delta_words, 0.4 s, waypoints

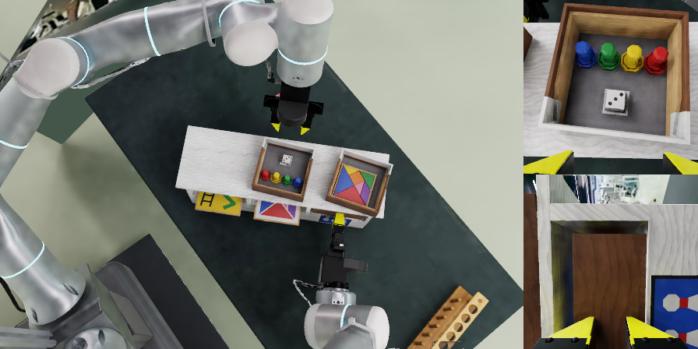R 197 1422 306, 15 0 99, 0 100 0, 16. L 71 1280 506, -4 96 -29, -99 0 15, 50. Camera 1533, 0 96 29, 100 0 0

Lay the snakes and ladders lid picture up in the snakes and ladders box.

R left 29 near 46 tipaway 0 open 7 L right 0 tipaway 0 close 1
